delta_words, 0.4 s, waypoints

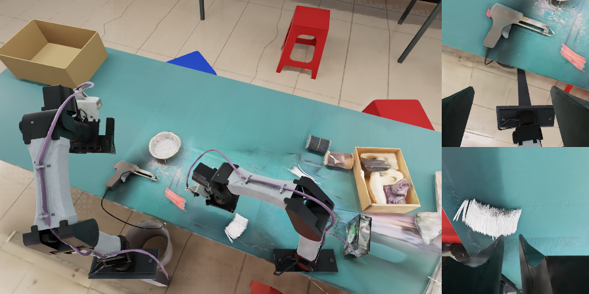R 35 906 299, -3 100 1, 36 0 93, 16. L -374 673 409, 1 89 46, 100 0 -2, 87. Camera 978, 0 85 53, 100 0 0

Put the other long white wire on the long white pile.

R left 75 down 24 away 149 tipaway 3 ccw 34 open 1 L right 0
